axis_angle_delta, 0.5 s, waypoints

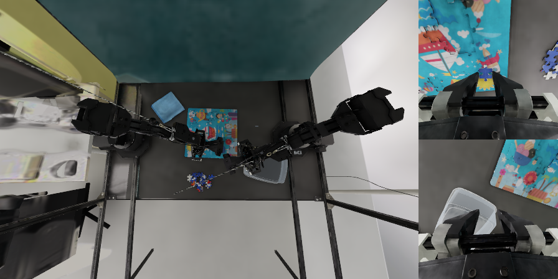R -108 -178 101, 2 -3 -100, 94 33 1, 34. L -48 59 43, -1 1 -100, -99 14 1, 26. Camera -156 -10 807, 20 2 -98, 0 -100 -2

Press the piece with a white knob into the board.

right position: -0.5 0.4 0.3; rotation: 0.51 0.37 0.78 1.3; gripper: 3.5
left position: 2.5 -4.3 -1.6; rotation: -0.02 0.00 1.00 5.2; gripper: 1.5
